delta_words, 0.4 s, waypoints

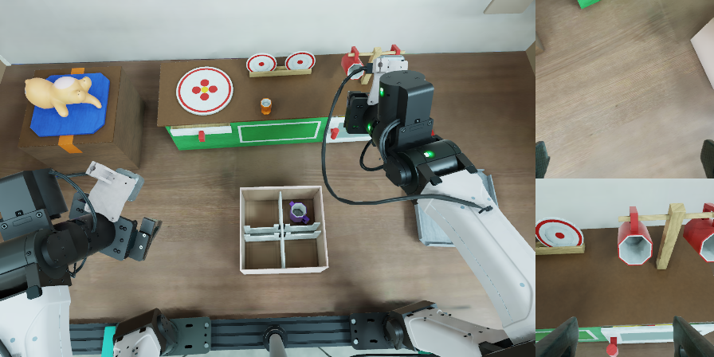R 190 528 366, -4 55 84, 100 3 2, 53. L -239 562 138, 18 87 46, 93 0 -36, 92. Camera 791, 0 94 35, 100 0 0

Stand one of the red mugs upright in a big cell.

R right 14 down 27 away 50 tipaway 7 ccw 2 tipright 2 open 1 L right 0 tipaway 0 open 1
